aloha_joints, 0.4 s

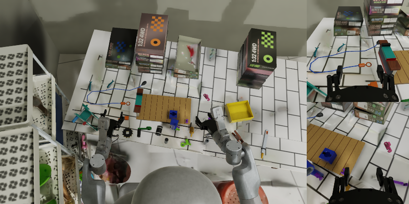R joints -9 28 -4 -123 29 54 1, 454 -193 115, 76 29 -57, 33 -94 -3, 54. L joints 22 8 -2 -121 -6 25 -8, 459 229 125, 96 -13 -27, -13 -99 0, 69. Camera 68 54 1236, 38 -1 -93, 2 -100 2
[0.389, 0.141, -0.042, -2.111, -0.100, 0.429, -0.148, 1.00, -0.165, 0.488, -0.071, -2.143, 0.507, 0.938, 0.010, 0.78]

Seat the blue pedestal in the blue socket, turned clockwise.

[0.389, 0.141, -0.042, -2.111, -0.100, 0.429, -0.148, 1.00, -0.139, 0.711, -0.151, -2.025, 0.538, 0.706, 0.286, 0.66]
